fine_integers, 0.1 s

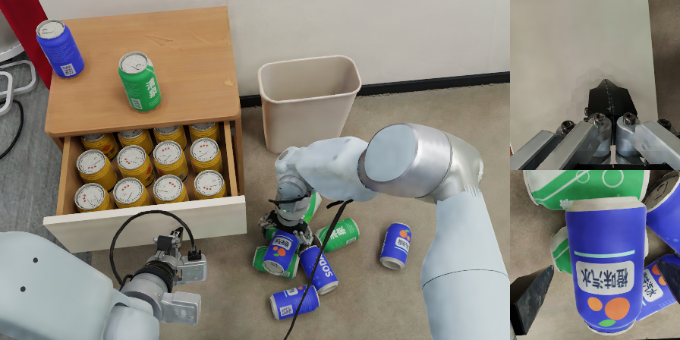R 486 -139 112, -15 10 -98, -56 -83 0, 88. L 463 84 354, 77 -25 -59, -57 17 -81, 0. Camera 86 1 1193, 50 -9 -86, -17 -98 0
48632,-13932,11242,-29385,9003,2651,8850,46251,8435,35404,-14321,19424,-9968,0

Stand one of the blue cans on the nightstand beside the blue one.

48263,-14024,8992,-29444,9008,2641,8369,50252,8489,35785,-14159,19194,-9975,0
